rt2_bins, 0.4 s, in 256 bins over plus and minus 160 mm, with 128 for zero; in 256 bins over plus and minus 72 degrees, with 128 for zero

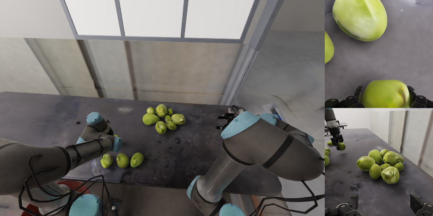R 531 -352 191, 29 83 -47, 95 -32 1, 87. L 425 350 48, 14 -9 -99, 39 92 -3, 73. Camera -102 -17 949, 70 4 -71, 6 -100 1

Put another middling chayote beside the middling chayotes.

0 128 128 128 128 128 128 0 128 127 115 128 127 127 158
